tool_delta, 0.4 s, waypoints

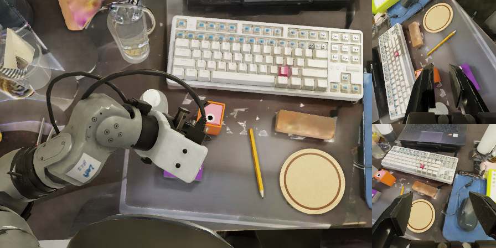R 295 530 95, -22 59 78, 97 5 23, 80. L 22 592 107, 71 70 -4, -41 38 -83, 20. Camera 729, 0 97 23, 100 0 0

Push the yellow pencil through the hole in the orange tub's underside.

L518503565461492538501
